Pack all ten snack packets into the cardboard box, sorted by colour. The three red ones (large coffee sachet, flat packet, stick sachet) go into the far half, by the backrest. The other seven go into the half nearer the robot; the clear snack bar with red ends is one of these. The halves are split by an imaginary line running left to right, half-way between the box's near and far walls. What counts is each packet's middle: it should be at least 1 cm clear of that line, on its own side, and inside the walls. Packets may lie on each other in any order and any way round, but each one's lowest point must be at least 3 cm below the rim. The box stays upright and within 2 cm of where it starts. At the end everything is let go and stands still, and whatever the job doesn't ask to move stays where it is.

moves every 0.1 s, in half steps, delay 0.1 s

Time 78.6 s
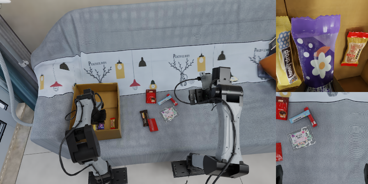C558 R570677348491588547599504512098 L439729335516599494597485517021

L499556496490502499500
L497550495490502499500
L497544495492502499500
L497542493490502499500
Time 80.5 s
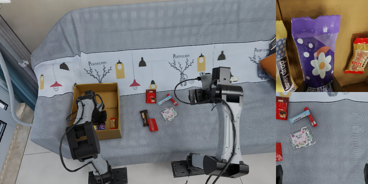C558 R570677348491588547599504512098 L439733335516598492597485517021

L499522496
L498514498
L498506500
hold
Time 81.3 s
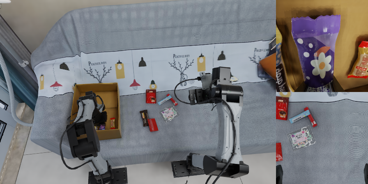C558 R570677348491588547599504512098 L439736335517598490597485517029

L498468500500500500527
L498440502500500500505
L507396509504498503500
L516362513507496505500
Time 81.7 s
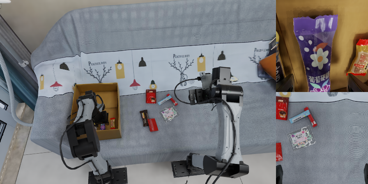C558 R570677348491588547599504512098 L439733336517598490597485516064

L541358508507494507500
L565364500507492507500
L578392492507490505500
L576416491505486505500
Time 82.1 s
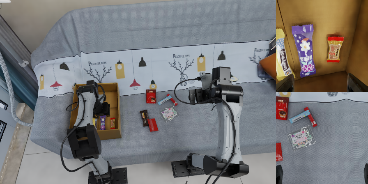C558 R570677348491588547599504512098 L445717342515599497598486514064

L574436493505484505500
L574444503507484505500
L576452507507484505500
L575456509507482505500
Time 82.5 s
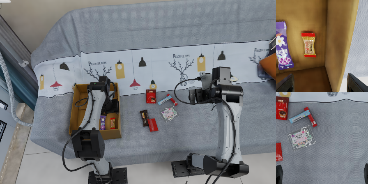C558 R570677348491588547599504512098 L458710343513599498598487515064

L575468511505482507500
L573480513501482506500
L573496515499482508500
L572504517497482508500
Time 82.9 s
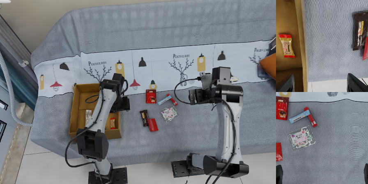C558 R570677348491588547599504512098 L472707345512599502598488517064

L570508517499482510500
L572510521501484508500
L568518520501484508500
L565524524503484509500
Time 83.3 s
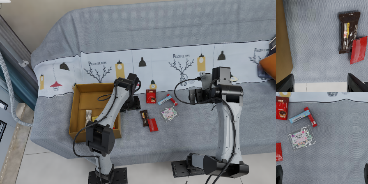C558 R570677348491588547599504512098 L485711347509600499598492520064

L563532526505484509500
L560538531509486507500
L556546533511488506500
L550548534512488504500
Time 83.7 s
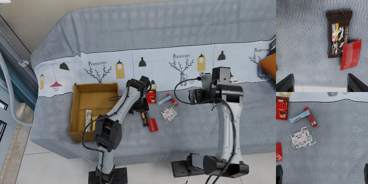C558 R570677348491588547599504512098 L495719347504600496597497523064

L536534530512488502500
L525536524510490503500
L517538519508492503500
L516542515506494503500
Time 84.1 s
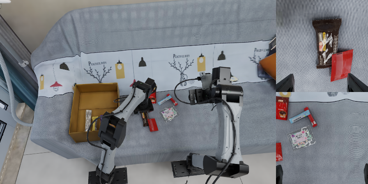C558 R570677348491588547599504512098 L500725350504600499597496525064

L516540513504494503500
L514532512504496503500
L510526512506496503500
L507524509504496503500
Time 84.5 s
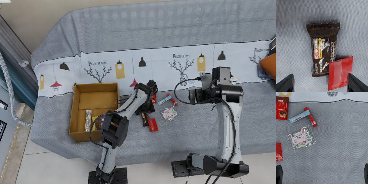C558 R570677348491588547599504512098 L502730351504600499597497526064

L505524507504496503500
L505524507504496503500
L505524507504496503500
L505518507504496503500
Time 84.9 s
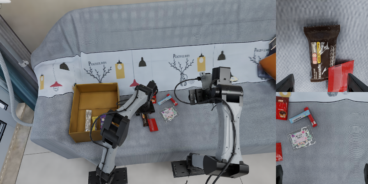C558 R570677348491588547599504512098 L502733351504600499597496526064

L505512507504496503500
L505508505504496503500
L503508505503496505500
L504508503
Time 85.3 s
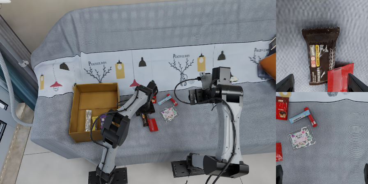C558 R570677348491588547599504512098 L503734352504600500596496526064

L502506502
L502506502
L501506504
L501506504
L501506504
L501506504
L501506504
L502504502
L501502504
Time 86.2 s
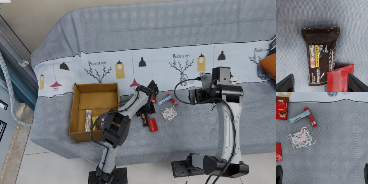C558 R570677348491588547599504512098 L503735352503600500596497526064

hold
hold
hold
hold
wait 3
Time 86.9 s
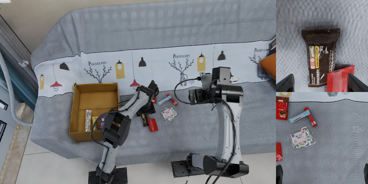C558 R570677348491588547599504512098 L503735352502600500596498527064

hold
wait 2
L500504500
L500510502
L500512500
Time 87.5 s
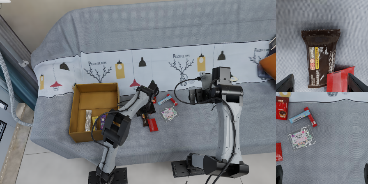C558 R570677348491588547599504512098 L503735352502600501596498528064

L498518498
L497524495
L495524495496502501500
L495526495
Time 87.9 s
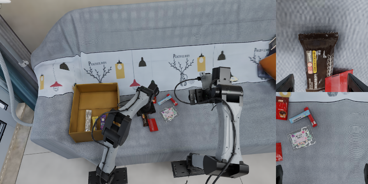C558 R570677348491588547599504512098 L503737353503600502596497528064

L495524495
L495522495
L495522495
L495524495
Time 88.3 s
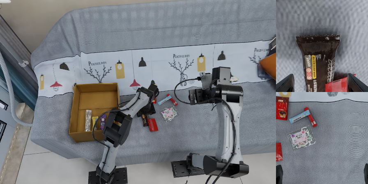C558 R570677348491588547599504512098 L503740353502600502596497528064

L495524493
L495524495
L495524495
L495522495
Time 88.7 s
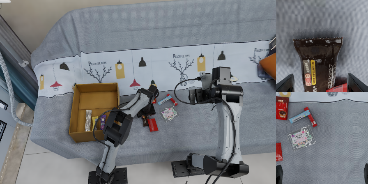C558 R570677348491588547599504512098 L503742353502600502596497528064

L495524493
L495524495
L495522495
L495524495
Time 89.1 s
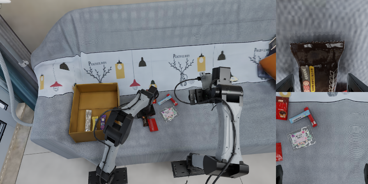C558 R570677348491588547599504512098 L503745353502600502596497528064

L495524493
L493522493
L495524493
L500500500500500500500
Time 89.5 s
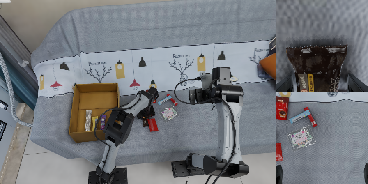C558 R570677348491588547599504512098 L503747353502600502596497528064

hold
L500498500
L500496500
L498494500
L498492500
L498492498
L498490498
L496488497
L496486497
L497486495
L497486495500500500495
L496486497500500500495
L496486497500500500494
L497486495500500500494
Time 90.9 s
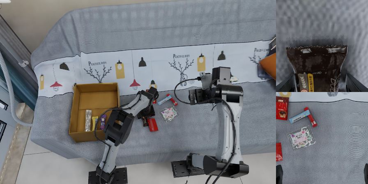C558 R570677348491588547599504512098 L503747353502600502596497528059

L497486495500500500494
L497486495500500500494
L497486495500500500494
L497486495500500500494
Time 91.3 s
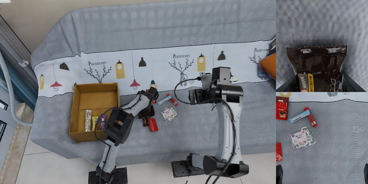C558 R570677348491588547599504512098 L503747353502600502596497528051

L496486497500500500494
L496486497500500500494
L497486495500500500494
L497486495500500500494
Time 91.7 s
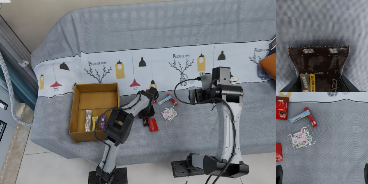C558 R570677348491588547599504512098 L503747353502600502596497528042

L497486495500500500494
L497486495500500500494
L497486495500500500494
L498486498500500500495
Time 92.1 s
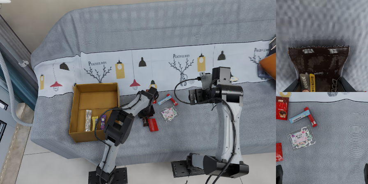C558 R570677348491588547599504512098 L503747353502600501596498528038

L498488498500500500495
L500488500500500498507
L502490502
L502494502
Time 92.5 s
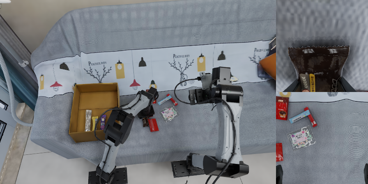C558 R570677348491588547599504512098 L503747352501600500596499528038

L502498502
L500500500500500500500
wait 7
L488496502
L475492502
L463488503
L455484501
L461456504
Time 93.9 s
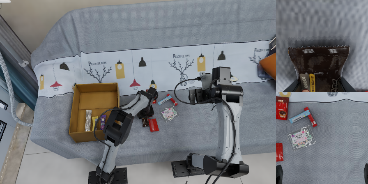C558 R570677348491588547599504512098 L501746352501600500596499528038

L473430504
L486392502502506498500
L491360505505506497500
L482344501507508497500
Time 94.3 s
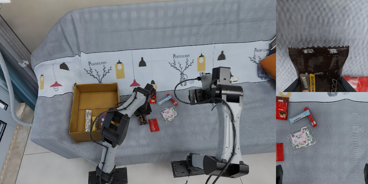C558 R570677348491588547599504512098 L498737353501600501596499528038

L469344491504508499500
L442368479502508500500
L423388474500508500500
L411418472500508502500
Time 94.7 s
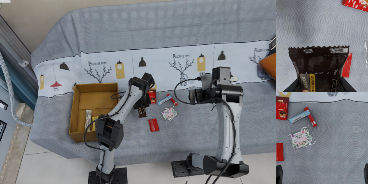C558 R570677348491588547599504512098 L495713353505600507596494526038

L412436477500510502500
L416458479500512502500
L416472479500512502500
L412488479498512502500
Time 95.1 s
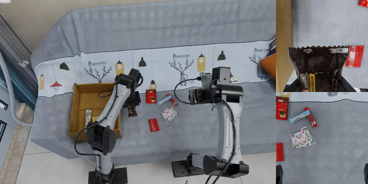C558 R570677348491588547599504512098 L482703350504600507597494525038

L411498476497512504500
L412508479497514504500
L416516479497514504500
L418524484498514502500
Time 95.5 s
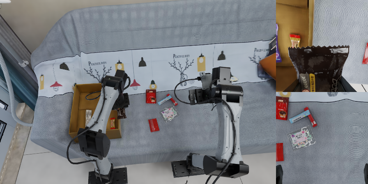C558 R570677348491588547599504512098 L468702346503600505597496523038

L421528490498514502500
L425538499500514500500
L431546504502514500500
L439558505502514498500
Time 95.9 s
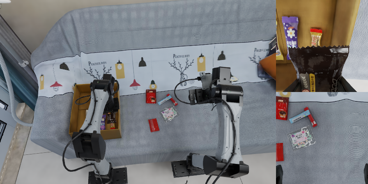C558 R570677348491588547599504512098 L455707341501600499598499521038

L444564510506512499500
L455570514508512499500
L463566519510510500500
L474552522512510498500
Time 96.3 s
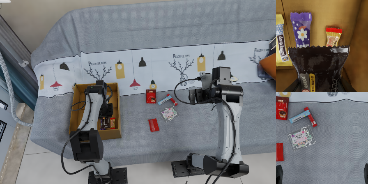C558 R570677348491588547599504512098 L447717338502600494598499519038

L480544525514506498500
L484540524512506500500
L489538523510504500500
L489532523510504500500
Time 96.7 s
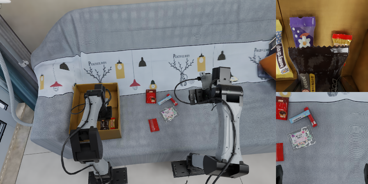C558 R570677348491588547599504512098 L445724338502600495599499517038

L489526521510502500500
L489526517508502499500
L490526515506502499500
L490528515506502499500
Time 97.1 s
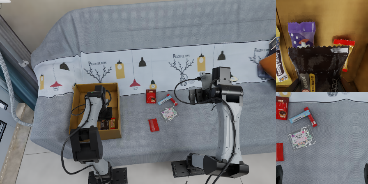C558 R570677348491588547599504512098 L444727339502600497599499516038

L492530513506502499500
L492530513
L492524513
L492518515
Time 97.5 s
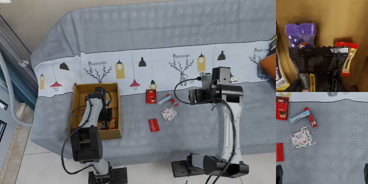C558 R570677348491588547599504512098 L444729339502600497599499516038

L492514515
L492514511
L495512509
L497512508
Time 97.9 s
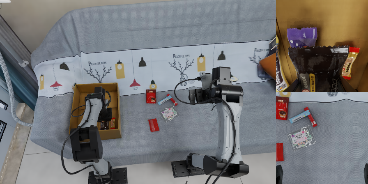C558 R570677348491588547599504512098 L444730340501600499599499516038

L497512506
L497512506
L497512506
L497512506
L497512506
L497510504
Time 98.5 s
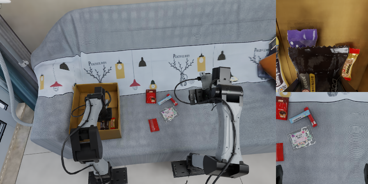C558 R570677348491588547599504512098 L443730340501600500599499516038

L498508502
L500508502
L502508500
L502508500
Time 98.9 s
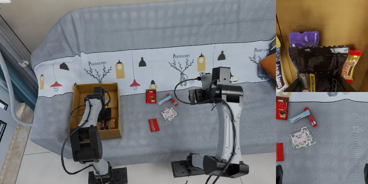C558 R570677348491588547599504512098 L443730341501600500599499515038

L502508498
L502508498
L502508498
L502506500
L502506500
L502506500
L502506500
L502506500
L502504500
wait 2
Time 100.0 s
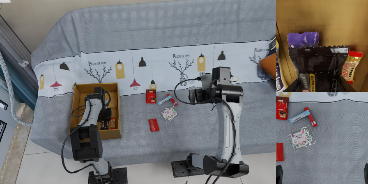C558 R570677348491588547599504512098 L443731340501600499599499515038

hold
L502496500500500500537
L500494500500500500537
L502464500500500500521
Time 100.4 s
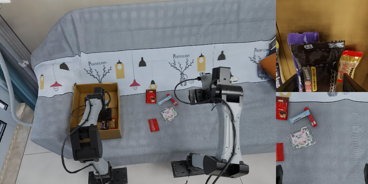C558 R570677348491588547599504512098 L443731340501600499599499515064

L502434502
L508388501502500500500
L515358496504498501500
L539360482502496498500
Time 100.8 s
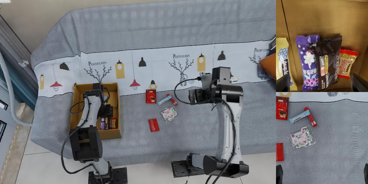C558 R570677348491588547599504512098 L442722344501600503599498515074

L559368468500496498500
L585404460500494498500
L593428459501492496500
L593456461499490496500
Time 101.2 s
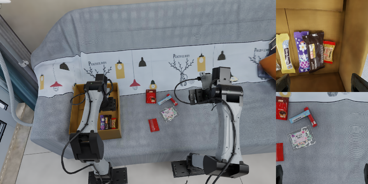C558 R570677348491588547599504512098 L451707345501600506599498514074

L589468471499488496500
L590480477499486496500
L590490481498486498500
L590502483496486497500
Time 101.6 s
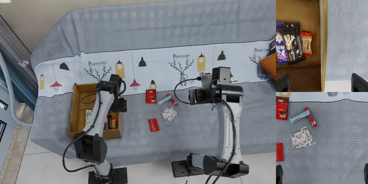C558 R570677348491588547599504512098 L465705342502600505599497514074

L589512487494486499500
L586522493494486499500
L587524497496486499500
L587526501498486498500
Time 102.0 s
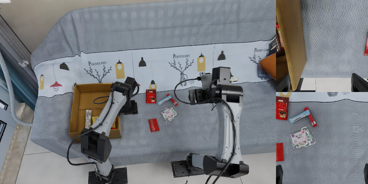C558 R570677348491588547599504512098 L479709340501600500599499516074

L590526504503486496500
L590528505505486497500
L592530506505486495500
L590534507505488495500
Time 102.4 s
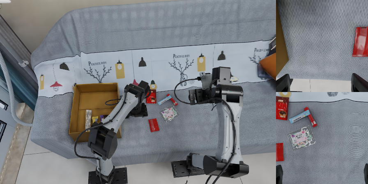C558 R570677348491588547599504512098 L491715339499600498598501518074

L590536507505488495500
L590538507505490495500
L588536507505490495500
L566524506505490493500
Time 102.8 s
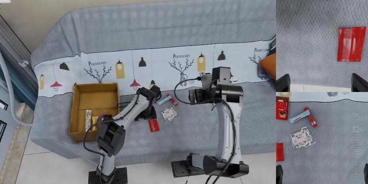C558 R570677348491588547599504512098 L503723338498600497598502520074

L558520507505490493500
L550518505505492493500
L548522503505494495500
L546522501503496496500
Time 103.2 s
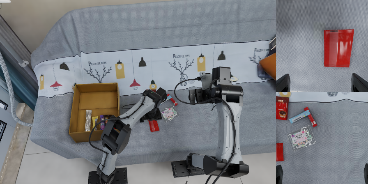C558 R570677348491588547599504512098 L509728339499600499597501522074

L538520500503496496500
L530516501
L526514500503496496500
L525514498
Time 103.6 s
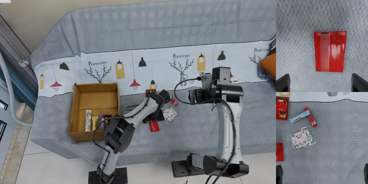C558 R570677348491588547599504512098 L513732339500600499597500523074

L523518495
L519520493
L518518491
L514514490
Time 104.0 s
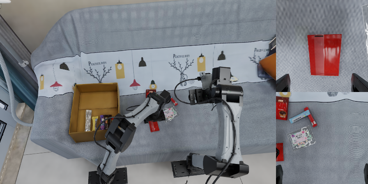C558 R570677348491588547599504512098 L515734340501600501597499523074

L510512487
L508510487
L508510487
L508508487
